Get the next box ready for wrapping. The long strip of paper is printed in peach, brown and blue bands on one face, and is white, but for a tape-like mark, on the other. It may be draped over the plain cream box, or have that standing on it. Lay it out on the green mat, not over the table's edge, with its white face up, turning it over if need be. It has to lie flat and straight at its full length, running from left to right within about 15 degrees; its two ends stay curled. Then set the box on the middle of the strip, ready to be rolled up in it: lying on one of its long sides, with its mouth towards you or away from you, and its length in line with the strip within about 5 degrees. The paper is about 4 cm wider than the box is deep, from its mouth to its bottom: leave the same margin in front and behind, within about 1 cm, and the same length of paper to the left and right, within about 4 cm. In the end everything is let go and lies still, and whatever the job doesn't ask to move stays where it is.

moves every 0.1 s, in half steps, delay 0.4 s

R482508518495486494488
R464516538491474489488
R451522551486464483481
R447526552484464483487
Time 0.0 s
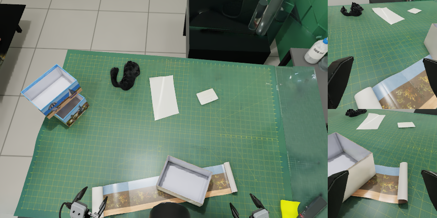C564 R571742278465525590594505535082e564745205 L443746280539525589592499461082e453755218

R449528549484464483481
R449530549484464485487
R451530549484464483487
R451530549484464483493
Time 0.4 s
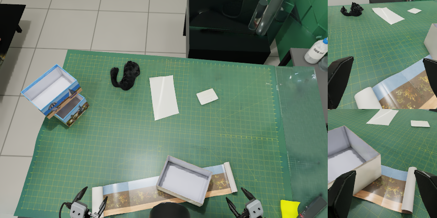C564 R563745285451533581586500552059e570744210 L443746280539525589592499461082e453755218

R451532549484464483500
R451532549482464484500
R469524529487476489500
R474522525489478489500
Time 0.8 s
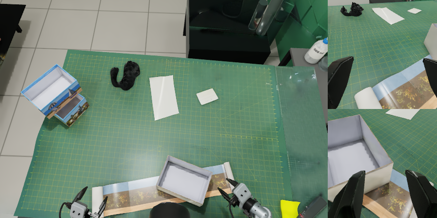C564 R554749293438544565571496570041e578741222 L443746280539525589592499461082e453755218

R475518527491478489500
R471512533493476487500
R484512518493486491500
R489510515495488492500
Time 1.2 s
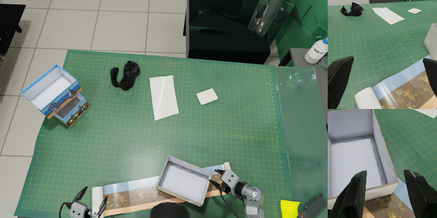C564 R547753299432552551559497581041e582739234 L443746280539525589592499461082e453755218

R490504517497488492500
R488502521499488492500
R491502515499490494500
R493500515499492494500e504482520
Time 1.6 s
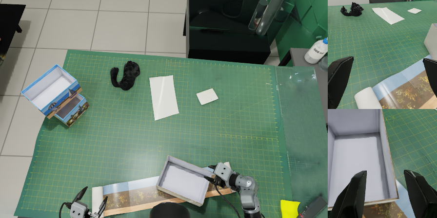C564 R543756303429558540549499587041e582737242 L443746280539525589592499461082e453755218

R493496515500492496500e504480520
R491496515500492496500
R487494515502492500500
R493492513502494498500
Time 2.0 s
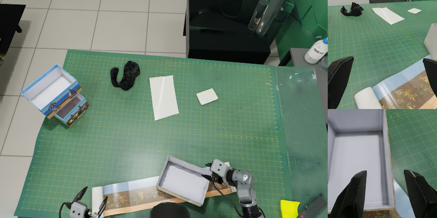C564 R540758305429562534542499591041e581736247 L443746280539525589592499461082e453755218

R497492510
R499490506
R499488508
R499486508
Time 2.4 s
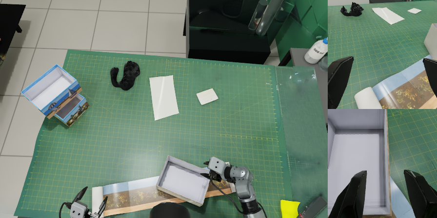C564 R539759306429564530539500592041e581734250 L443746280539525589592499461082e453755218

R499486508
R501490506
R502492504
R502494504
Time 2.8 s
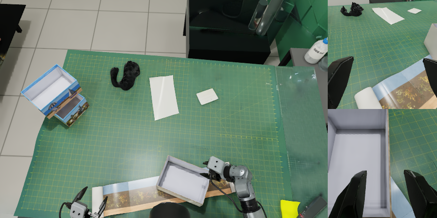C564 R539759306429564529538500592041e581734251 L443746280539525589592499461082e453755218

R502496502
hold
hold
hold
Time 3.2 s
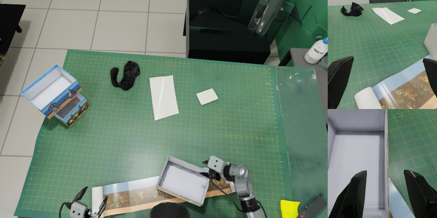C564 R539758307429564529538500593041e581733251 L443746280539525589592499461082e453755218

hold
R496518500
R494530503
R492538503
R494530501
R494526501
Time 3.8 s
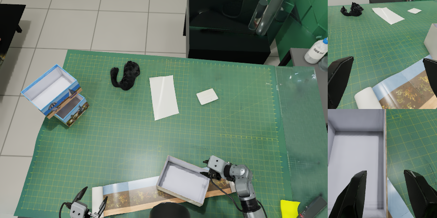C564 R539758307429563530538499593041e581734251 L443746280539525589592499461082e453755218

R494526499
R494526499
R494524499
R494522499
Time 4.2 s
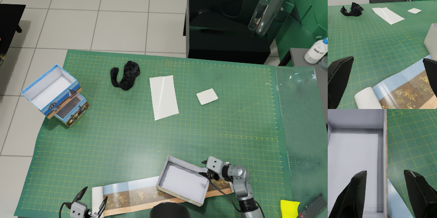C564 R538762308429563530538498593041e580736251 L443746280539525589592499461082e453755218

R494522499
R494522499
R494518499
R496512498498502500460
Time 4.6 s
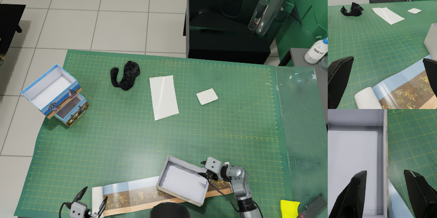C564 R537765308429563530538498593041e579737251 L443746280539525589592499461082e453755218

R498508496498502500460
R496506496498500502473
R496504496498500502493
R496504496
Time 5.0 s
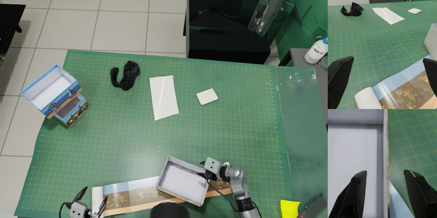C564 R537767308429563530538498592034e579738251 L443746280539525589592499461082e453755218

R496504496
R496504498
R498504498
R498504498
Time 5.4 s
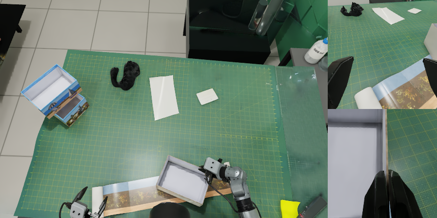C564 R537768308430564531539498592002e579738250 L443746280539525589592499461082e453755218

R498502498
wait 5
R498476498
R498448498
R490432505514496497498
R486422521534494495498
R481430530547492491498
R483432532551492491498
R483434534555492488498
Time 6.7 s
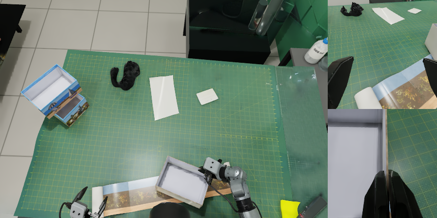C564 R536764307430565530538500592002e579737251 L443746280539525589592499461082e453755218

R483438532555494488498
R479440530555494487498
R478442526555494488498
R478446526555492488498
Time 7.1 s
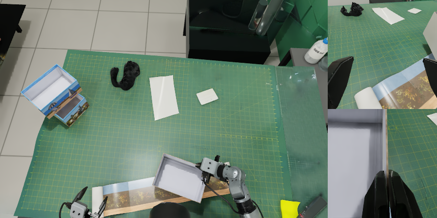C564 R532755310430559540533478592002e580736251 L443746280539525589592499461082e453755218

R476452522555492488498
R476456522557492486498
R476462518555492487498
R476464518555492488498
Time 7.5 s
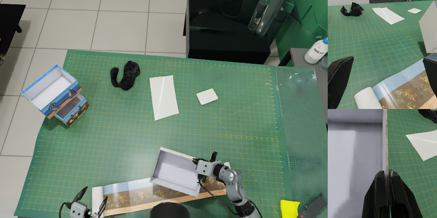C564 R528749314431550552528452583002e579737250 L443746280539525589592499461082e453755218

R475468515555490488498
R473474513555490488498
R475480515553492487498
R475488515553492489498
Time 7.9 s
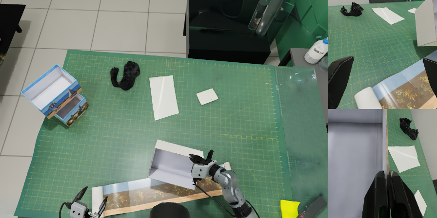C564 R524746317432538562522429567002e578739249 L443746280539525589592499461082e453755218

R477494512553492489498
R477504510553490489498
R475510509553490487498
R475520509549490487498
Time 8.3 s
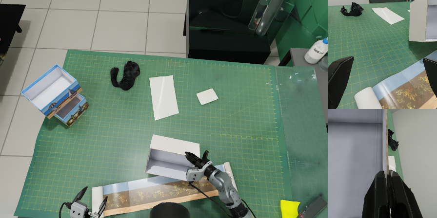C564 R520744319431526567515414549002e577741249 L443746280539525589592499461082e453755218

R477522506543490490498
R480518506537492492498
R488506501526494495498
R492502501520496496498
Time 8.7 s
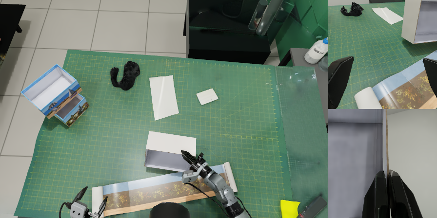C564 R516749322429509570508402520002e574744249 L443746280539525589592499461082e453755218

R494498501518496496498
R494500503518496498498
R494498503516494498498
R494498501512496501498
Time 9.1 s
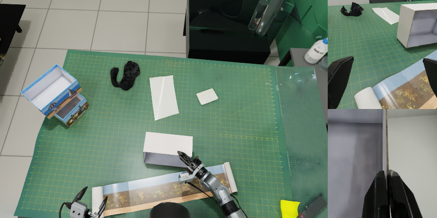C564 R514754323428502569503400507002e572746250 L443746280539525589592499461082e453755218

R496500500508496499498
R498502500
R498504500
hold
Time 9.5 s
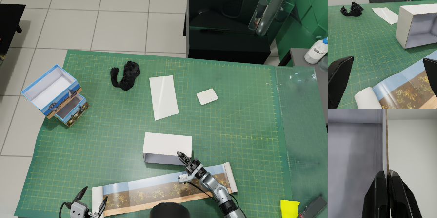C564 R514756323427499568502400500002e571746250 L443746280539525589592499461082e453755218

hold
hold
hold
R500500498500500498527
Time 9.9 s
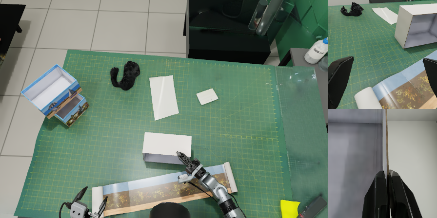C564 R513756323426497568502400498002e571746251 L443746280539525589592499461082e453755218

R500500498500500500527
R502496500502500500519
R500490500
R500490502
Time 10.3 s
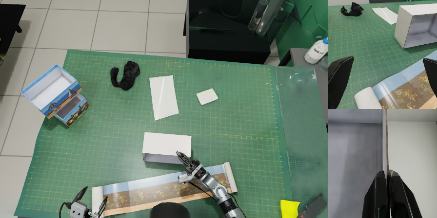C564 R513757323426498567501400499009e571746251 L443746280539525589592499461082e453755218

R500492502
R500494502
R502496500
hold
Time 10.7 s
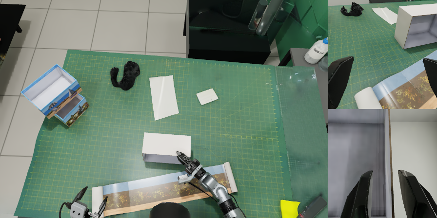C564 R513757323426498567501400499027e571746251 L443746280539525589592499461082e453755218

hold
hold
hold
R509500491
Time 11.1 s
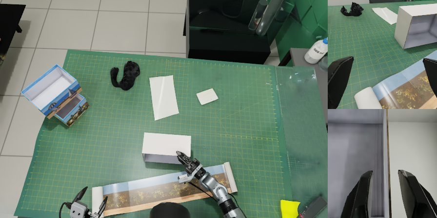C564 R513756323426498567501400498027e571746251 L443746280539525589592499461082e453755218

R516500482
R520498476
R520496474 Le496486478
R520494474 Le493482473
R518494478 L504498500
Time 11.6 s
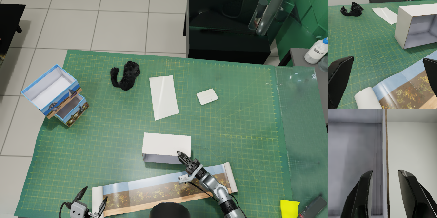C564 R515757322426498567500400498027e572746249 L443746280539525589592499461082e453754218

R518496482490500505500 L502494504
R524500483482502506500
R528504483476502504500 Le494484480
R526504483478502504500 Le496482476
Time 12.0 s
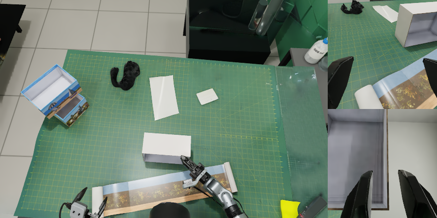C564 R518756318426498567500400497027e575744245 L443746280539525589592499460082e453753215

R527506485474504505507
R529508487470504505507
R531508489468504505500
R531508489464504506500
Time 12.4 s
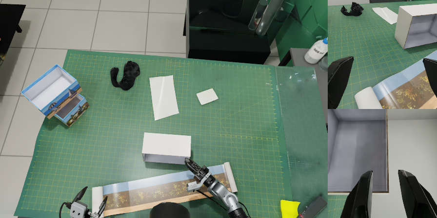C564 R523757315427504568501400508027e578742242 L443746280539525589592499460082e452752214

R531510489462504506500
R525508491468504505500
R521510492470504505506 L504512504496508504495e489486491
R519512492468504505506 L511522509493518509495e479482494
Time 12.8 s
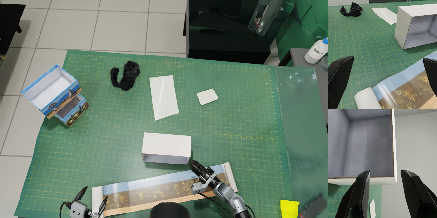C564 R528758312428516568502403525034e581739240 L443746280539524589592499460082e452751213

R521512494468506505500 L515526513491524511500
R522514496466506505500 L515528513493524511494
R522514498468506503500 L511532511491524513494
R520514498468506503500 L511532513491524513500
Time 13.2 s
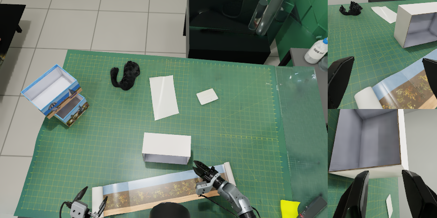C564 R531760310428527564504409542039e583735239 L444747281542527586590500456078e450750213

R520520500466506503500 L511532513489524513494
R518524500464506504500 L511532513489524513494e469478511
R520526498464506504500 L511530513491524513500e469476511
R520528498464508504500 L511530513491524513494
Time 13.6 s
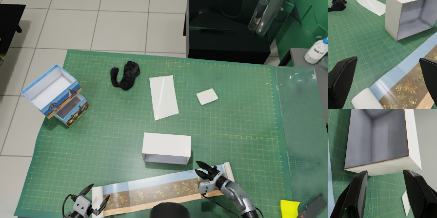C564 R534761309429537560506418557039e584733240 L446752283553534578582503443073e446747214

R518530500464508502500 L515528513493524511495
R516528500466506501500 L511528513491524513500
R512528501466506503500 L511530511491524513494
R510528499464506504500 L509532513491524515494e473478527
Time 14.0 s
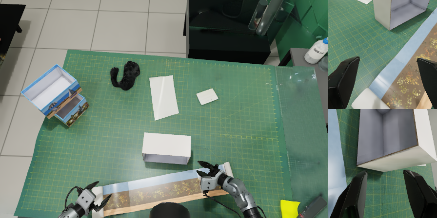C564 R536763309429545555508428569039e585732242 L447756284560542568573505432066e441745217

R510528499464506504500 L511532511491522515500e472474525
R512528499464508504500 L511530513491524513494
R510528499464508504500 L514526515493524509494
R510526499466506503500 L512524515493524511500
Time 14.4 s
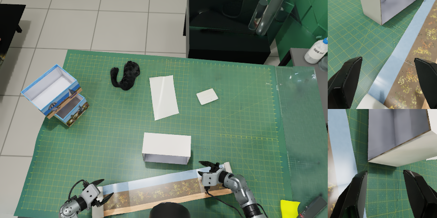C564 R537767309430555546509443582039e584732245 L450762286567550555561506421058e436743222

R510530499464506504500 L509530511491524513494
R510534499464506504500 L509530511491524515494e482478540
R510534499464506504500 L509530513491524515500e482474542
R510532497466506503500 L509530511491522513494
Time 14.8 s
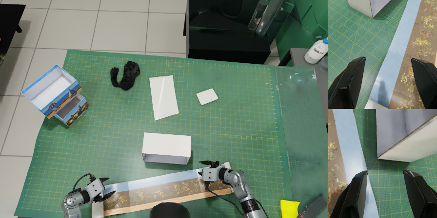C564 R538770309430561538512458590039e582732249 L451766288570556544550506413053e433739227

R508530497468506501500 L514528515495520507495
R506528497470506501500 L511528511493520509500
R506524497474506503500 L505526508493518513500
R506522495480504502500 L503524506495514511500e497488526
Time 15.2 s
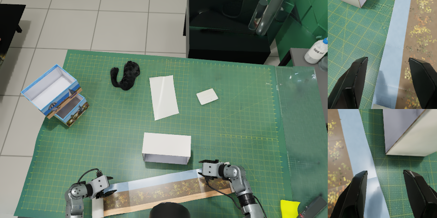C564 R539774309430567526514477596039e579733255 L453772290570565528534504406046e430737235

R504520498484504502500 L503522506499510508500e496486520
R500518498488502501500 L503520508500506504500
R500516498488502501500 L509514509500506500500
R502514498490500501500 L505510510
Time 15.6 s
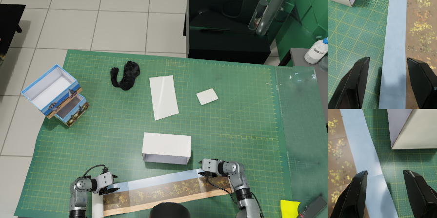C564 R539777310430569518516490598039e577734258 L455776291570569518524501403044e430737241

R502512498492500499500 L503510508502504504500
R502514498 L501510506
R500514498 L501508508e497492508
R498514498 L503506508e497492508
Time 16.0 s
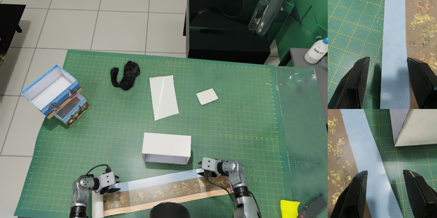C564 R538779310430569515517496598039e575735260 L455779292570570515521500402044e430736243

R498514498 L503504508
R500514498 L505502512
R500514498 L503502512
R500514500 L503504510
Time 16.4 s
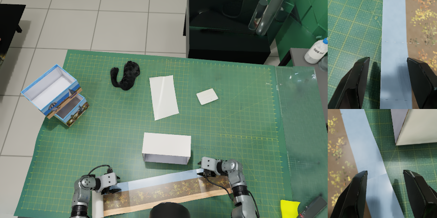C564 R538781309429570514517498598039e574735261 L455782291568572513519499402044e430737244

R500514500 L503504510
R500514498 L503504510
R500514498 L503506510
R498514498 L501506510
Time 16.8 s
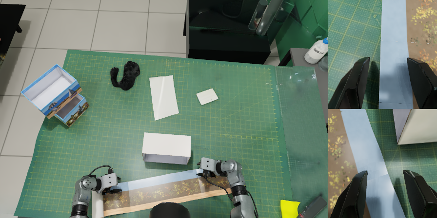C564 R538783309429569513517498599039e573736262 L456784291569571513520499402044e431737244

R500516498 L501506512e501498510
R500512498 L501504510e499494510
R502508500 L501500508
R500504500 L501494510
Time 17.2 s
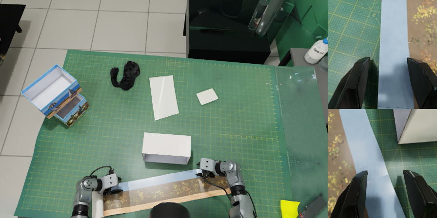C564 R537784309429569514517498598039e572736262 L457785291569571513520499402044e431737244

R500504498 L501494510
R500504498 L501494510
R500504498 L499494510
R502504498 L499494508
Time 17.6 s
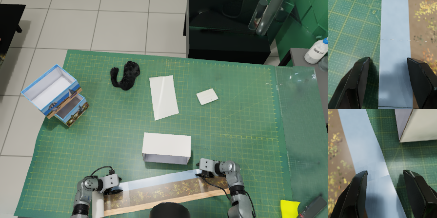C564 R537785309429570514517498598039e571737262 L457787291569572513519500402044e431737245

L499496506
L500496504
L500496504
hold
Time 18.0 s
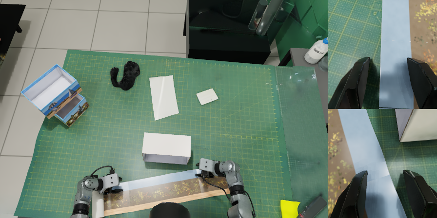C564 R537786309430570513517499598039e571737262 L457787292569571514519500402044e431737245

hold
hold
hold
hold
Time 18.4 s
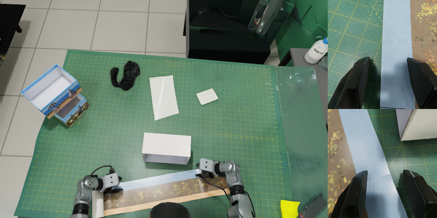C564 R537786309430570513517499598039e571737262 L457786292569571514520501402044e431737246

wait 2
R500500500500500502460 L500500500500500500460
R500500500500500502460 L500500500498500500460
R500500500500500500474 L500500500500500500470
R502502502500504500487 L500502498498500500489
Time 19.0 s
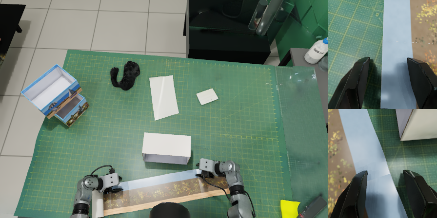C564 R537786309430570513517499598039e571737262 L457786292569571514519501402044e431737246

R502502502500504500488 L500504496498500500490
R502502502500504500488 L500504496498500500490
L500502498
hold
